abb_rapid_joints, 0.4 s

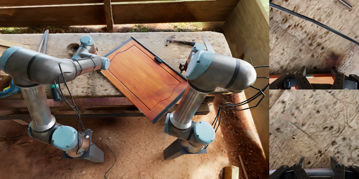R joints 69 -75 124 -140 -90 -150, 485 -404 15, 1 0 -100, -78 -63 0, 66. L joints 69 -66 110 -135 -90 30, 564 282 16, 0 0 -100, 78 62 0, 66. Camera -194 25 1074, 47 -3 -88, -4 -100 1
T_ROB_R: MoveAbsJ [68.8,-74.9,124.3,-139.9,-89.9,-149.7], vmax, fine, tool0;
T_ROB_R: g_MoveTo 66.2;
T_ROB_L: MoveAbsJ [68.6,-65.7,110.2,-134.5,-90.0,30.3], vmax, fine, tool0;
T_ROB_L: g_MoveTo 65.6;

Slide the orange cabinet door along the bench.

T_ROB_R: MoveAbsJ [69.3,-77.0,127.3,-140.7,-89.9,-146.3], vmax, fine, tool0;
T_ROB_R: g_MoveTo 65.5;
T_ROB_L: MoveAbsJ [69.6,-64.2,107.5,-133.4,-90.0,33.9], vmax, fine, tool0;
